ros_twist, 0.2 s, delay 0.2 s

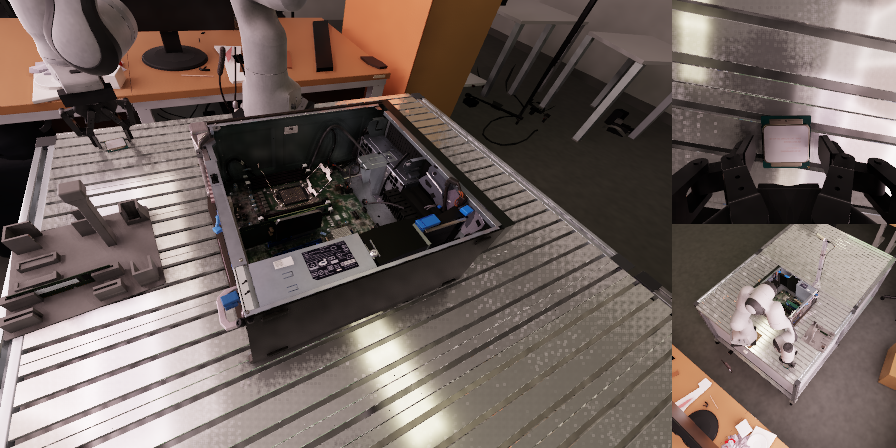R 301 -266 104, 0 0 -100, 85 -53 0, 56. Camera 709 443 585, -64 -16 -75, -37 92 12

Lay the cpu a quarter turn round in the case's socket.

twist: {linear: {x: 0.000, y: 0.000, z: 0.000}, angular: {x: 0.00, y: 0.00, z: 0.00}}
gripper: {position: 0.016}
